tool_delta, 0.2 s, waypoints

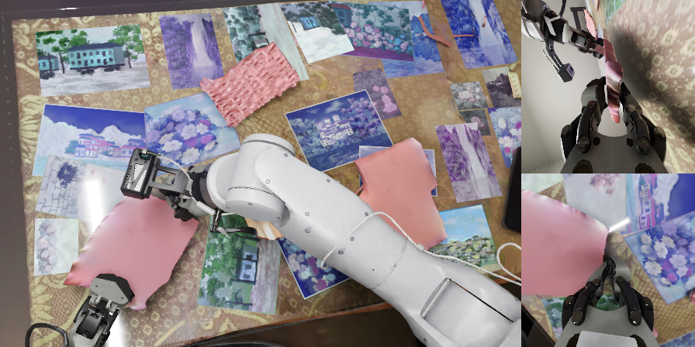R -5 833 222, -49 87 10, 22 1 98, 0. L -79 803 69, 37 33 87, -13 95 -30, 19. Camera 853, 17 94 31, 98 -18 0

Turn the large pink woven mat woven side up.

R503516476499500500500 L494468489504500500481
